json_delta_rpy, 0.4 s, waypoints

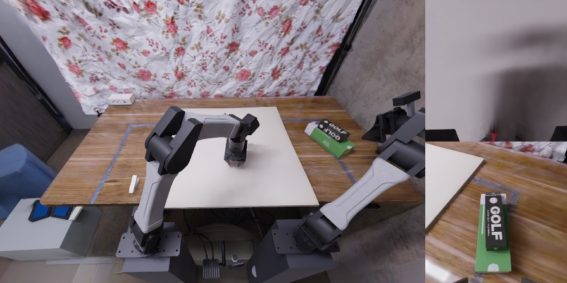R 324 -582 153, 71 32 -62, 40 -91 0, 67. L 299 -52 21, 32 -6 -94, -21 -98 -1, 36. Camera -149 37 634, 69 0 -72, -2 -100 -2

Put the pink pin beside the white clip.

{"right": {"rotation": {"roll": 0.1, "pitch": -0.5, "yaw": -0.1}, "grip": 0.92}, "left": {"position": {"x": -0.1, "y": 0.1, "z": -5.2}, "rotation": {"roll": 0.0, "pitch": 0.1, "yaw": -0.4}, "grip": 0.00}}
